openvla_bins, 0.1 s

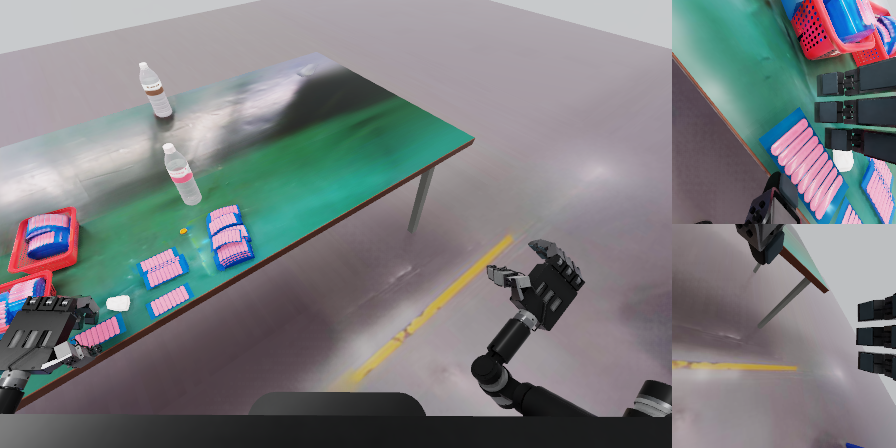R 473 121 876, -20 3 98, -97 9 -20, 114, tips -112 -41 144, -161 -174 131, -137 -196 130, -110 -215 123. L -611 283 796, -9 59 80, -65 -64 41, 51, tips -111 60 135, -121 128 133, -89 137 134, -65 156 126. Base. Camera 823, 0 -66 -75

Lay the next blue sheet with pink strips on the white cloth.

128 128 128 128 128 128 255 128 128 128 128 128 128 128 128 128 128 128 128 123 133 129 128 128 128 112 128 128 128 128 128 128 128 128 128 128 128 128 128 128 128
